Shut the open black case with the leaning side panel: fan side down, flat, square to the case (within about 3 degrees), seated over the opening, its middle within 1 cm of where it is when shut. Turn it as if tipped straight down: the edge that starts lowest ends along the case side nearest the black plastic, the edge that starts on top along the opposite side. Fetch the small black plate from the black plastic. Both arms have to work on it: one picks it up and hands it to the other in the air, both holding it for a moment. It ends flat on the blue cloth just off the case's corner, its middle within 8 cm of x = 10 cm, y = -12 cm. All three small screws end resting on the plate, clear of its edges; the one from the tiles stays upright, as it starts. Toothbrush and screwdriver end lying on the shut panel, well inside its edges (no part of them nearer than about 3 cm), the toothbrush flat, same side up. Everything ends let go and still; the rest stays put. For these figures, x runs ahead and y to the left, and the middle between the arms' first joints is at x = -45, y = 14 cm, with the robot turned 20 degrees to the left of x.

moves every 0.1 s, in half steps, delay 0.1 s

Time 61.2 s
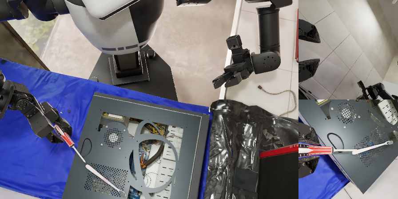C572 R434736287531590469427502432026e354662351 L566710331439450439429569514035e603691417

R605518451500478500490e567514390
R602518461502480502490e571510405
R595516470502482502490e572508417
R582508477500484502490e563506436
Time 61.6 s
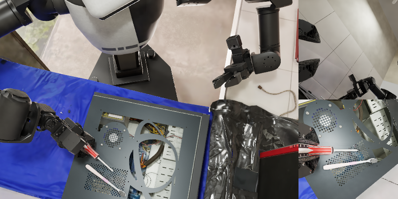C572 R453739279534590474437501422026e365664333 L566710331439450439429569514035e603691417

R558508486500488502490e548504456
R535504493500494502490e529502476
R513504496e511500489
R502502498
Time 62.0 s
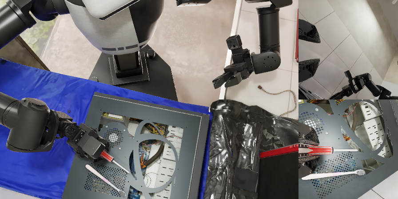C572 R464740277535591476443500418026e374665324 L566710331439450439429569514035e603691417

hold
hold
hold
R500514498e500506502
R500542498e500518502
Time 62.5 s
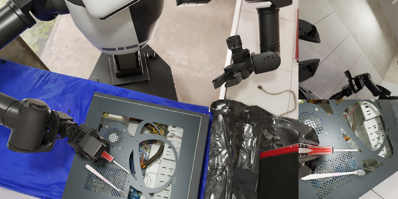C572 R464740276535590475442500418026e374665324 L566710331439450439429569514035e603691417

R499552504e500522502
R499534510e500514502
R501510506
R502502502
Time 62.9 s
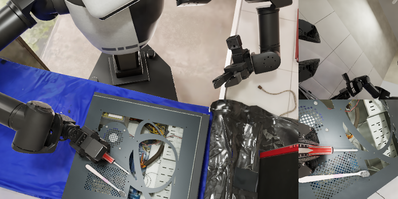C572 R463747276534591476442500418026e374668324 L566710331439450439429569514035e603691417

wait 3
R502502502500500500540
R500500502500500500540
R500500502500498500540
R500502502500500500540
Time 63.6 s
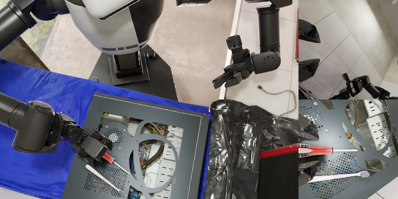C572 R464747276535591476443500418061e374668324 L566710331439450439429569514035e603691417

R498502500500500500531
R500500500500500500520
R498500500500500500508
hold
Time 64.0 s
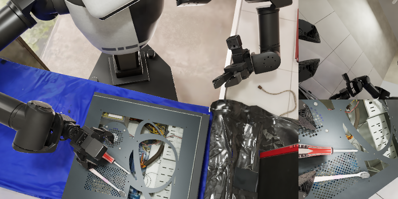C572 R464747276535591476443500418092e374668324 L566710331439450439429569514035e603691417

hold
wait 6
L500498498e500502498
L500492498500502502500e503498496
L501484496e504492497
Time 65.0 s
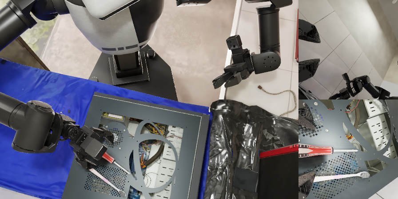C572 R464747276535591476443500418092e374668324 L566710331439449439429569514035e603691416

L497480492501500504500e506486497
L495474489503500506500e507482495
L493472489503502506500e509478493
L496468487503502508500e509476491
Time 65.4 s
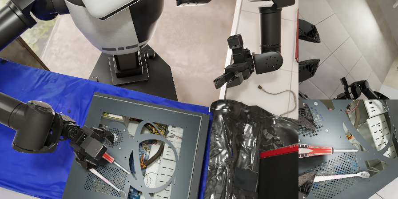C572 R464747276535591476443500418092e374668324 L566705329441448439426566515035e604688415

L494462483505502511500e511472491
L492460481507500511500e511466489
L493460477509500511500e511462489
L493462475511502511500e512460485
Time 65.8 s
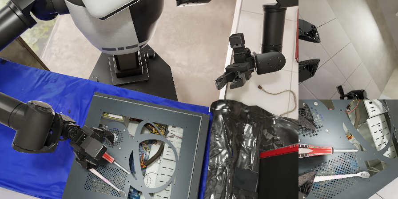C572 R464747276535591476443500418092e374668324 L565695324447445436420558517035e606681413

L494462471513500512500e510458483
L494464467516498514500e510454483
L495470465518498515500e509454481
L495476461520498515500e507454479
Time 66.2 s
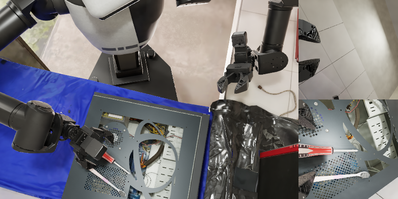C572 R464747276535591476443500418092e374668324 L565687316454446429414547521035e608672409

L500482458522496515500e505452476
L500492458526496516500e504450472
L498502455528496514500e502450472
L502514454530494514500e500450472
